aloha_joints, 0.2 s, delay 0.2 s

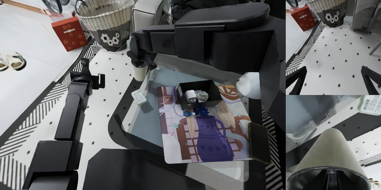R joints -73 -3 110 -44 84 9 -56, 670 48 97, 11 10 -99, -63 78 1, 13. L joints 6 -8 1 86 0 0 -36, 611 279 72, 83 11 -54, 3 -99 -15, 99. Torso joints 200. Base. Camera 216 23 581, 50 0 -87, 2 -100 2
[0.111, -0.146, 0.020, 1.499, -0.008, -0.007, -0.620, 0.99, -1.273, -0.054, 1.915, -0.763, 1.466, 0.161, -0.980, 0.13, 0.200, 0.000, 0.000, 0.000]

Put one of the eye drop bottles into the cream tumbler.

[0.111, -0.146, 0.020, 1.499, -0.008, -0.007, -0.620, 0.99, -1.273, -0.054, 1.922, -0.763, 1.466, 0.161, -0.980, 0.00, 0.200, 0.000, 0.000, 0.000]
